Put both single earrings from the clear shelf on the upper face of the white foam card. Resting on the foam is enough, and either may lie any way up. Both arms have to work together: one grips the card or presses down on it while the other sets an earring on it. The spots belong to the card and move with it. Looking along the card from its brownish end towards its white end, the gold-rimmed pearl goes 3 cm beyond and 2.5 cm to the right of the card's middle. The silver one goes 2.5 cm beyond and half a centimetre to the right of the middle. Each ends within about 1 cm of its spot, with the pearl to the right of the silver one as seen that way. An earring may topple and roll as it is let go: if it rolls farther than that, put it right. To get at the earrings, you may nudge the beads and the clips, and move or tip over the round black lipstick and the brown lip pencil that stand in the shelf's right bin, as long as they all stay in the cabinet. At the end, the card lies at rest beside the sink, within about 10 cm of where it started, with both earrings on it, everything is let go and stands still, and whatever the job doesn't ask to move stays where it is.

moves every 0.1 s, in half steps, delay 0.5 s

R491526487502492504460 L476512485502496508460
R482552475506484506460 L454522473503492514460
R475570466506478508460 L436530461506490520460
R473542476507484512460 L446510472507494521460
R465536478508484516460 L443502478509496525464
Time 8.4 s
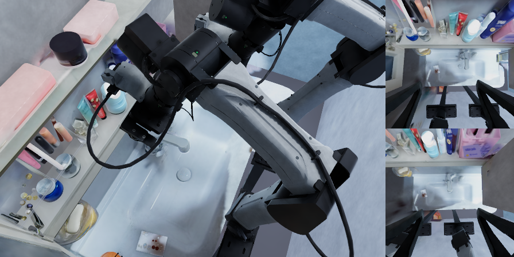C559 R513620360457588519541501591098 L475620326457588520541499591099

R462542475510482519476 L436502478509496529484
R462560468512478518491 L428514466509492529500
R468540478510484515500 L442506477507496526500
R462534480509484518500 L437500479508496528500
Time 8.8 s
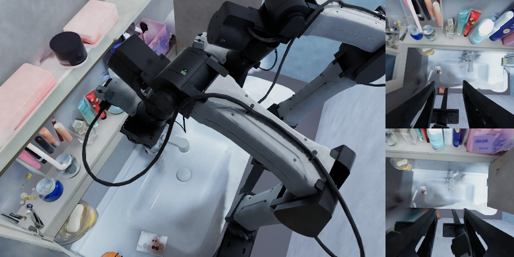C559 R513630356458589516534500594040 L470626321454587517535500594040

R458538477509482520500 L431498478510496531500
R461558469510478519500 L425506465509492534500
R466540475509482518500 L442500477508496528500
R461534473509482520500 L438494481507498530500
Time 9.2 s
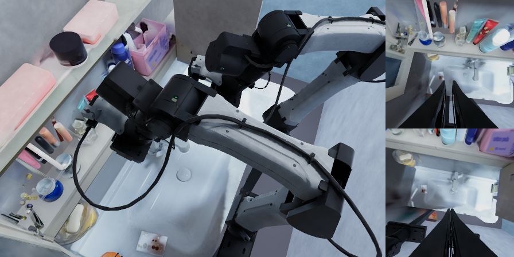C559 R510641351453587513523498597003 L461631316446583515529501596014

R457536471509480520500 L430492479508496532500
R459554465510478519500 L421504467509494534500
R465536473508482516500 L437500475505496527500
R461536473508482519500 L431502480505496527500
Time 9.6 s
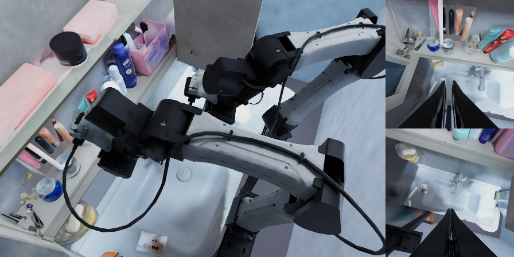C559 R507651346449585511513495599002 L452637310438577514524502597014

R456540469507480521500 L424502484505498527500
R457558462509476520500 L414514475505496527500
R465540469508482516500 L432508479504496520500
R460534467506482520500 L430502488503500519500
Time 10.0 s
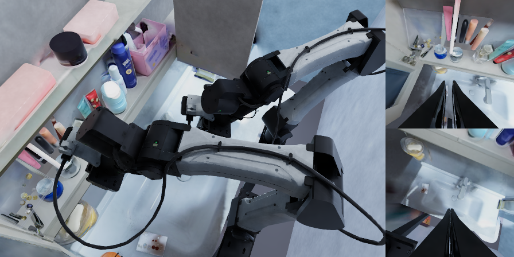C559 R504661342444583508502492600002 L444640305429570513519501598014

R453534464505480522500 L423496491503500519500
R458552464506478520500 L413500490502500517500
R465538469505480518500 L426492492501500515500
R462524468501482520500 L437476497502502517500
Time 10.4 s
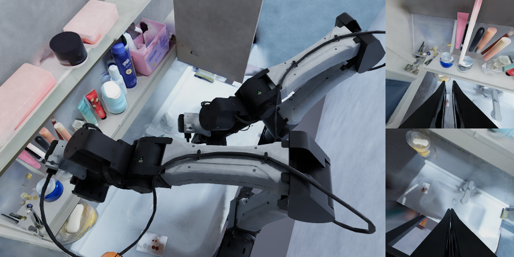C559 R500671337441581504491489599002 L434644301423563511515500599014

R462514466500482521500 L450466500502504517500
R469518467500482516500 L454470499501504515500
R476518472500484513500 L459478499501502511500
R480510475498486513500 L466482500500502509500
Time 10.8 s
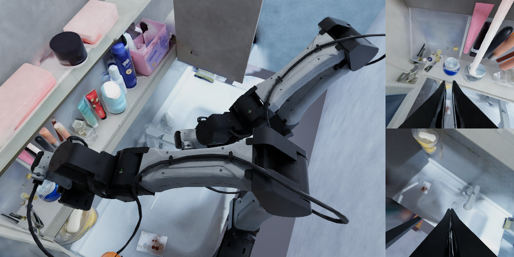C559 R497681333438579501482484597002 L424650299422562510513500599014

R482508478499488512500 L470482498500502509500
R484508479498488510500 L472480499501502511500
R488510482499490507500 L472480499500502509500
R488510482499490507500 L472480499500502509500
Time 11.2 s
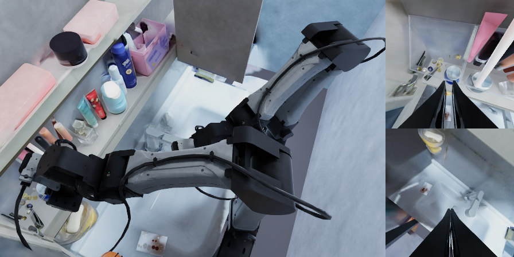C559 R494687330435576498475481595002 L418650299420559511513500599014

R491510482499490507500 L472480499500502509500
R492506486498492505500 L477480499500502509500
R495502487498494505500 L478480498500502509500
R494498489498496505500 L481478499500502509500
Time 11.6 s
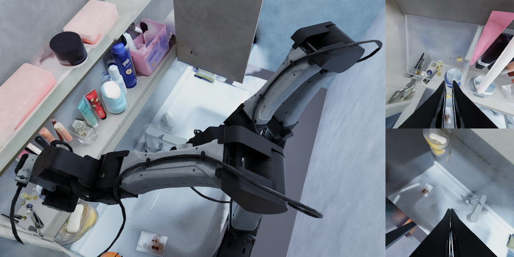C559 R492690328433574495471480594002 L416651299420559511513500599014

R498498492 L483476498500502509500
R499500494 L483476498500502509500
R502500495 L483478498500502509500
R500502496 L486482499501502506500
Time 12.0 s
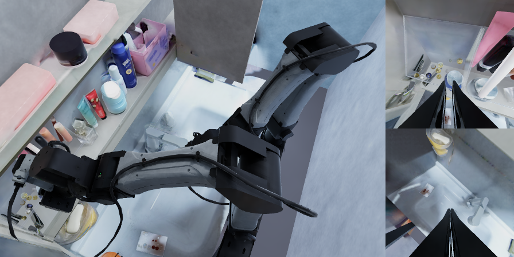C559 R491691327432573493469480593002 L414651299420559511513500599014

L491490500
L496496502
hold
hold
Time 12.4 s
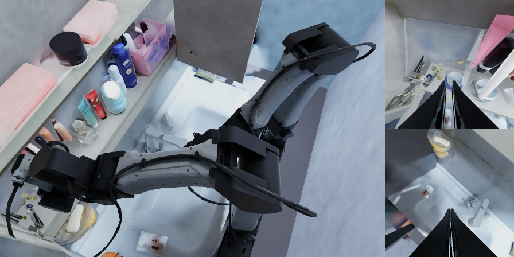C559 R490691326431572492468480593002 L414650299419558511513500599014

hold
hold
L491510500
L485516501
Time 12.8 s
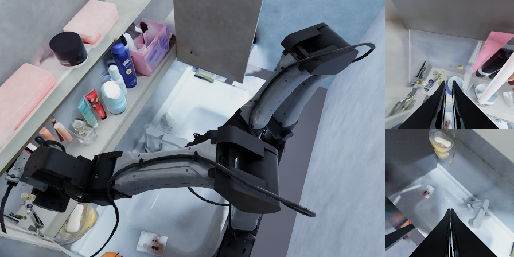C559 R490691326430571491468480592002 L412648299418556512514500599014

L480520501
L482516500
L482506500
L482500500
L484498500
L486502499
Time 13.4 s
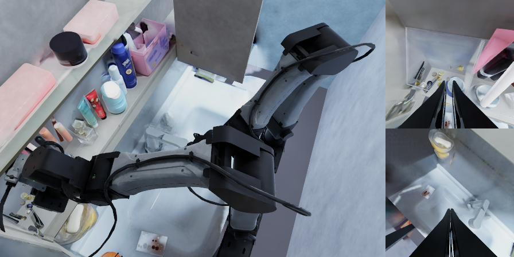C559 R490691326430571491468480592002 L411650299418556512514500599014

L486504499
L490504498
L493500499
hold
